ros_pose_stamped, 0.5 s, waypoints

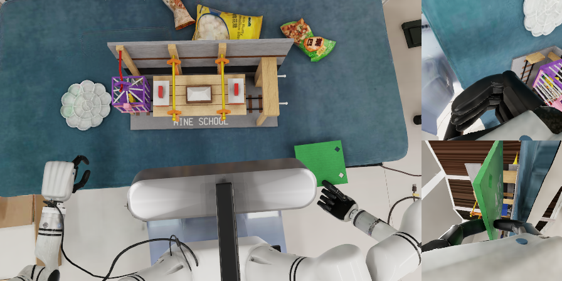R 194 -356 41, 83 51 23, 22 8 -97, 5, tips 3 104 110, -12 113 143, -18 70 92, -34 75 80, -51 77 69. L 299 355 142, 30 -51 -81, 91 -9 40, 17, tips -2 100 114, 16 118 144, 20 69 88, 37 74 78, 53 78 69. Camera 193 3 1127, 15 -1 -99, -10 -100 0
right_pose: {position: {x: 0.1938, y: -0.3562, z: 0.0415}, orientation: {x: -0.548, y: 0.293, z: -0.399, w: 0.674}}
right_gripper: {position: 0.0045}
right_thumb: {thumb_x: 0.0030, thumb_y: 0.1044, thumb_z: 0.1097}
right_index: {index_x: -0.0124, index_y: 0.1128, index_z: 0.1433}
right_middle: {middle_x: -0.0179, middle_y: 0.0696, middle_z: 0.0923}
right_ring: {ring_x: -0.0343, ring_y: 0.0745, ring_z: 0.0804}
right_little: {little_x: -0.0505, little_y: 0.0769, little_z: 0.0691}
left_pose: {position: {x: 0.2986, y: 0.3548, z: 0.1418}, orientation: {x: 0.738, y: 0.599, z: -0.045, w: 0.307}}
left_gripper: {position: 0.0170}
left_thumb: {thumb_x: -0.0023, thumb_y: 0.0996, thumb_z: 0.1143}
left_index: {index_x: 0.0165, index_y: 0.1180, index_z: 0.1444}
left_middle: {middle_x: 0.0205, middle_y: 0.0688, middle_z: 0.0876}
left_ring: {ring_x: 0.0371, ring_y: 0.0738, ring_z: 0.0778}
left_little: {little_x: 0.0532, little_y: 0.0776, little_z: 0.0693}

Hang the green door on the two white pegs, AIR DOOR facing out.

right_pose: {position: {x: 0.1964, y: -0.3454, z: 0.0513}, orientation: {x: -0.579, y: 0.181, z: -0.499, w: 0.620}}
right_gripper: {position: 0.0000}
right_thumb: {thumb_x: 0.0029, thumb_y: 0.1041, thumb_z: 0.1106}
right_index: {index_x: -0.0124, index_y: 0.1127, index_z: 0.1433}
left_pose: {position: {x: 0.2984, y: 0.3547, z: 0.1416}, orientation: {x: 0.737, y: 0.600, z: -0.044, w: 0.308}}
left_gripper: {position: 0.0224}
left_thumb: {thumb_x: -0.0023, thumb_y: 0.0997, thumb_z: 0.1142}
left_index: {index_x: 0.0165, index_y: 0.1175, index_z: 0.1442}
